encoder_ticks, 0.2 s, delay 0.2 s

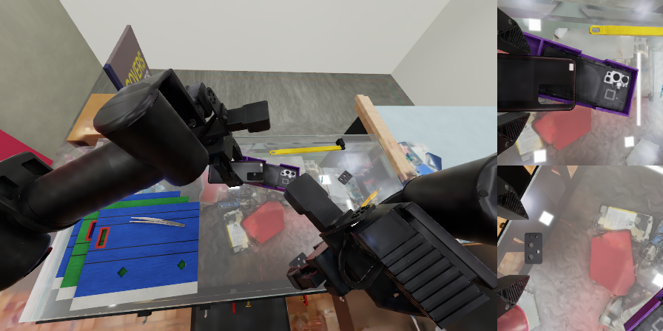R joints 60 -131 -45 -154 -154 16 -62, 164 -130 228, 0 1 -100, 50 -87 -1, 67. L joints -52 29 -62 -119 -20 72 -83, 400 4 215, -1 -37 -93, -100 5 -1, 71. Camera 164 26 656, 50 -10 -86, -8 -99 7
2728,559,1540,293,298,2226,1347,67,1459,2378,1342,699,1819,2871,1098,71

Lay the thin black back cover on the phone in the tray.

2729,557,1542,293,301,2225,1347,67,1402,2285,1290,792,1823,2823,1085,61
